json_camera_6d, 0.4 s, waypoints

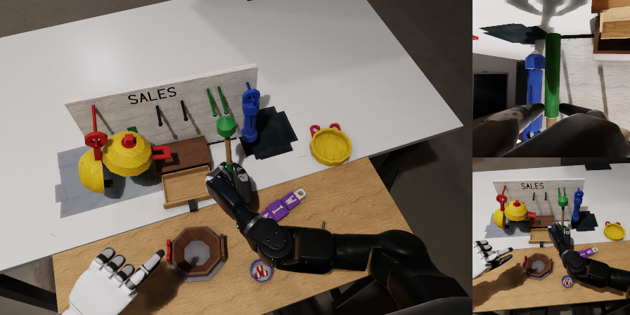R -14 13 857, 12 -65 75, -99 -7 11, 14, tips -31 90 169, -32 130 175, -32 98 117, -52 101 114, -69 103 109. L -125 161 619, 67 -55 50, 29 -42 -86, 44, tips -7 80 174, -7 142 186, 6 98 122, 25 101 123, 44 103 122. Camera 862, 0 -50 -87
{"right": {"position": [-0.014, 0.013, 0.857], "rotation": [0.020, 0.755, 0.656, -0.992, -0.066, 0.107], "gripper": 0.014, "thumb": [-0.031, 0.090, 0.169], "index": [-0.032, 0.130, 0.175], "middle": [-0.032, 0.098, 0.117], "ring": [-0.052, 0.101, 0.114], "little": [-0.069, 0.103, 0.109]}, "left": {"position": [-0.125, 0.161, 0.619], "rotation": [-0.678, -0.725, 0.122, 0.293, -0.419, -0.859], "gripper": 0.044, "thumb": [-0.007, 0.080, 0.174], "index": [-0.007, 0.142, 0.186], "middle": [0.006, 0.098, 0.122], "ring": [0.025, 0.101, 0.123], "little": [0.044, 0.103, 0.122]}}

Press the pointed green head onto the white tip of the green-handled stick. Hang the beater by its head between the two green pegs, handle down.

{"right": {"position": [-0.020, 0.001, 0.868], "rotation": [0.003, 0.758, 0.652, -0.991, -0.087, 0.106], "gripper": 0.000, "thumb": [-0.031, 0.090, 0.169], "index": [-0.032, 0.130, 0.175], "middle": [-0.032, 0.098, 0.117], "ring": [-0.052, 0.101, 0.114], "little": [-0.069, 0.103, 0.109]}, "left": {"position": [-0.126, 0.161, 0.619], "rotation": [-0.682, -0.722, 0.121, 0.285, -0.415, -0.864], "gripper": 0.042, "thumb": [-0.007, 0.080, 0.174], "index": [-0.007, 0.143, 0.186], "middle": [0.006, 0.098, 0.122], "ring": [0.025, 0.101, 0.123], "little": [0.044, 0.103, 0.122]}}
